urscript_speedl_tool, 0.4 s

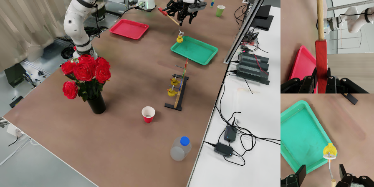R 299 590 1035, -1 100 5, -94 1 -35, 68. L 181 643 1324, -94 21 -25, -23 -97 4, 21. Camera 865, -2 81 59, 100 3 0

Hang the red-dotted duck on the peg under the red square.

speedl(in_tool([0.000, 0.002, 0.016, -0.01, 0.01, 0.01]), a=5) # right
rq_move(57) # right
speedl(in_tool([0.001, 0.001, -0.002, 0.01, 0.00, -0.01]), a=5) # left
rq_move(254) # left
